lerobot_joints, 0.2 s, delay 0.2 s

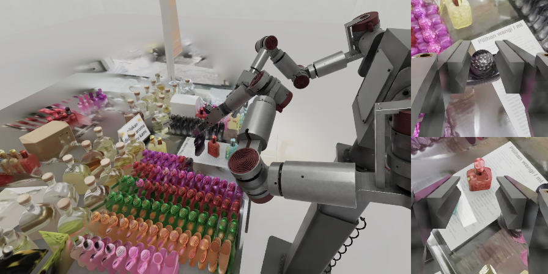R joints 151 -89 -86 -70 33 100 -37, 491 -45 200, 27 59 -76, 91 -42 0, 36. L joints 21 81 -26 -91 -30 93 -66, 552 150 207, 62 -16 -77, -25 -97 -1, 24. Camera 229 789 715, 34 -72 -60, -91 -42 0
{"right_j1.pos": 150.9, "right_j2.pos": -89.0, "right_j3.pos": -86.4, "right_j4.pos": -70.1, "right_j5.pos": 32.5, "right_j6.pos": 100.1, "right_j7.pos": -36.7, "right_grip.pos": 44, "left_j1.pos": 21.4, "left_j2.pos": 80.6, "left_j3.pos": -26.1, "left_j4.pos": -90.9, "left_j5.pos": -29.5, "left_j6.pos": 92.8, "left_j7.pos": -66.4, "left_grip.pos": 29}

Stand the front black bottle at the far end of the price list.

{"right_j1.pos": 150.9, "right_j2.pos": -89.0, "right_j3.pos": -86.4, "right_j4.pos": -70.1, "right_j5.pos": 32.5, "right_j6.pos": 100.1, "right_j7.pos": -36.7, "right_grip.pos": 46, "left_j1.pos": 21.5, "left_j2.pos": 81.7, "left_j3.pos": -25.1, "left_j4.pos": -87.0, "left_j5.pos": -29.7, "left_j6.pos": 89.1, "left_j7.pos": -65.4, "left_grip.pos": 0}
